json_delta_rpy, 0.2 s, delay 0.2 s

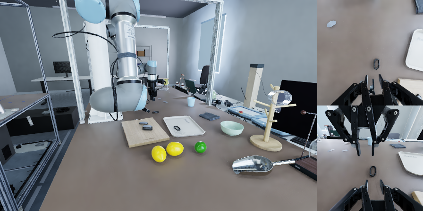R 328 -74 36, 81 13 -57, 16 -99 0, 42. L 385 -39 118, 0 0 -100, 16 -99 0, 40. Camera 49 -1247 464, 29 91 -31, 95 -31 0

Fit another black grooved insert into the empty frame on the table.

{"left": {"position": {"x": -0.5, "y": 39.1, "z": -21.5}, "rotation": {"roll": 0.1, "pitch": 0.0, "yaw": -6.4}}}
